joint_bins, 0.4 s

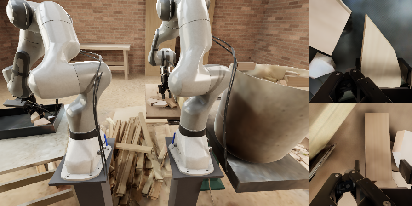R joints 18 26 -14 -120 7 122 -35, 470 -188 112, -39 -4 -92, -55 81 20, 65. L joints 33 43 17 -114 -43 153 95, 385 685 18, 14 -2 -99, 17 99 0, 60. Camera -534 -7 599, 88 -8 -46, -7 -100 4

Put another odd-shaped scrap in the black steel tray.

128 129 128 129 127 127 129 32 130 128 127 129 127 127 129 214
